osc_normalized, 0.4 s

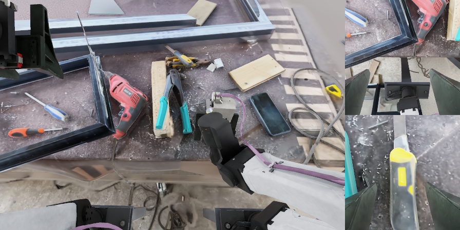R 288 -118 29, 83 -5 -56, -6 -100 0, 70. L 275 275 316, 46 -1 -89, 2 -100 2, 87. Camera 52 1 570, 46 2 -89, 2 -100 -1

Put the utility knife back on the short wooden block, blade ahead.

[-0.001, 0.001, 0.002, 0.006, 0.000, 0.001, -0.62, 0.000, 0.000, 0.000, 0.000, 0.000, 0.000, -1.00]
